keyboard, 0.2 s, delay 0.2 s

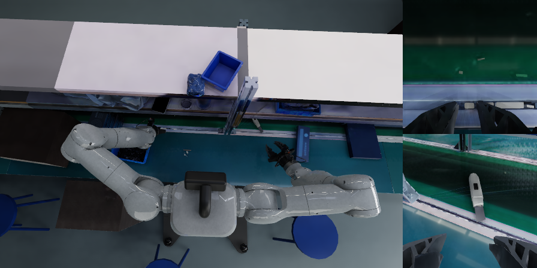R 392 1076 271, -33 50 80, 93 0 38, 47. L -274 1153 394, 2 88 47, 100 0 -5, 17. Camera 1160, 0 95 30, 100 0 0

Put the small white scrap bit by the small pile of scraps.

L> a3 f1 w1 x1
